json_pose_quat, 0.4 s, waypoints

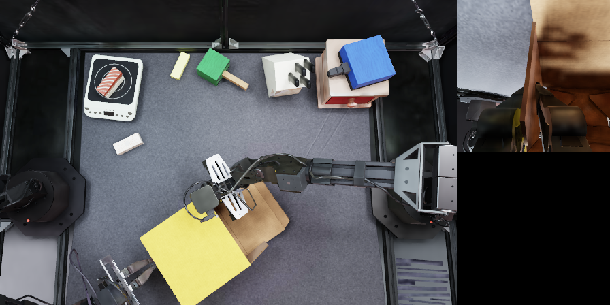R -1 61 67, -26 61 -75, -88 -48 -8, 3. L -151 169 73, 51 -75 -41, 83 56 0, 0. Camera -3 -1 857, 14 0 -99, 0 -100 0
{"right": {"position": [-0.001, 0.061, 0.067], "rotation": [0.213, -0.812, 0.465, 0.281], "gripper": 0.003}, "left": {"position": [-0.151, 0.169, 0.073], "rotation": [0.481, 0.392, 0.742, -0.254], "gripper": 0.000}}

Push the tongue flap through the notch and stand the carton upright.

{"right": {"position": [-0.004, 0.062, 0.061], "rotation": [0.208, -0.813, 0.467, 0.279], "gripper": 0.000}, "left": {"position": [-0.135, 0.153, 0.071], "rotation": [0.486, 0.388, 0.742, -0.251]}}
